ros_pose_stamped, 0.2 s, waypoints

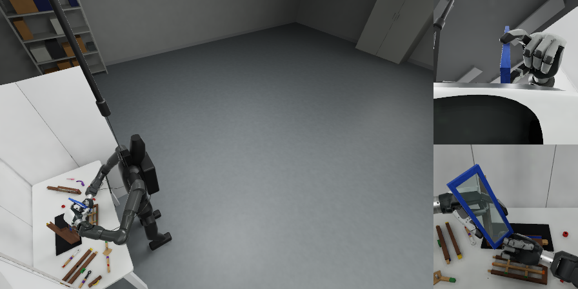R 387 58 233, -21 50 84, 76 62 -17, 10, tips -57 137 171, -52 170 165, -41 122 106, -58 127 97, -85 124 93. L 384 83 300, -52 -67 -53, 64 -71 28, 81, tips -4 102 190, -5 204 180, 5 124 115, 24 130 113, 45 130 116. Camera -29 1224 1692, -37 -59 -72, -84 53 0
right_pose: {position: {x: 0.3872, y: 0.0584, z: 0.2326}, orientation: {x: -0.192, y: -0.207, z: -0.391, w: 0.876}}
right_gripper: {position: 0.0103}
right_thumb: {thumb_x: -0.0569, thumb_y: 0.1370, thumb_z: 0.1706}
right_index: {index_x: -0.0520, index_y: 0.1699, index_z: 0.1645}
right_middle: {middle_x: -0.0407, middle_y: 0.1219, middle_z: 0.1057}
right_ring: {ring_x: -0.0585, ring_y: 0.1272, ring_z: 0.0972}
right_little: {little_x: -0.0852, little_y: 0.1238, little_z: 0.0926}
left_pose: {position: {x: 0.3839, y: 0.0832, z: 0.3003}, orientation: {x: 0.839, y: 0.250, z: -0.392, w: 0.284}}
left_gripper: {position: 0.0810}
left_thumb: {thumb_x: -0.0039, thumb_y: 0.1016, thumb_z: 0.1895}
left_index: {index_x: -0.0053, index_y: 0.2038, index_z: 0.1802}
left_middle: {middle_x: 0.0047, middle_y: 0.1237, middle_z: 0.1146}
left_ring: {ring_x: 0.0235, ring_y: 0.1296, ring_z: 0.1127}
left_little: {little_x: 0.0446, little_y: 0.1303, little_z: 0.1165}

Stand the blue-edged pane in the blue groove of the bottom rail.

right_gripper: {position: 0.0000}
left_pose: {position: {x: 0.3841, y: 0.0834, z: 0.3003}, orientation: {x: 0.838, y: 0.250, z: -0.392, w: 0.284}}
left_gripper: {position: 0.0870}
left_thumb: {thumb_x: -0.0038, thumb_y: 0.1014, thumb_z: 0.1895}
left_index: {index_x: -0.0053, index_y: 0.2030, index_z: 0.1804}
